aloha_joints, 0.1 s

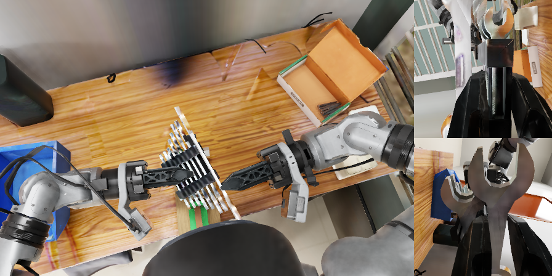R joints -58 -85 70 -20 -50 -41 -47, 168 -39 189, -9 99 -5, -19 3 98, 17. L joints -51 65 -48 1 54 -62 35, 206 15 162, -14 -99 -3, 17 0 -99, 19. Camera 87 15 698, 30 -8 -95, -27 -96 0
[-0.897, 1.134, -0.829, 0.020, 0.940, -1.084, 0.603, 0.24, -1.007, -1.481, 1.221, -0.351, -0.875, -0.713, -0.813, 0.22]

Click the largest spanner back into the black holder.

[-0.897, 1.134, -0.829, 0.020, 0.937, -1.084, 0.600, 0.00, -1.002, -1.480, 1.225, -0.355, -0.887, -0.704, -0.818, 0.00]
